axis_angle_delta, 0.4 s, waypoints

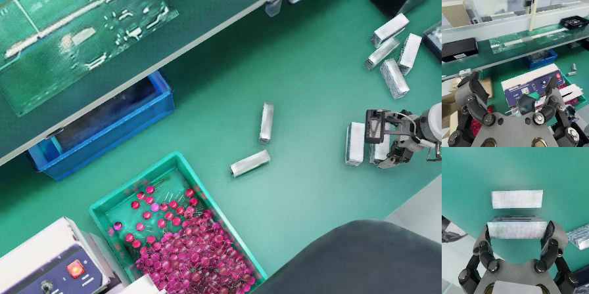R 260 -475 50, 30 30 -91, 71 -70 1, 108. L 354 453 505, 90 -34 -26, -36 -93 -1, 121. Camera 199 25 1060, 25 -18 -95, -59 -81 0

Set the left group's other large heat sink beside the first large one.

right position: -0.2 -0.2 -2.8; rotation: -0.60 0.77 0.24 0.9; gripper: 8.2
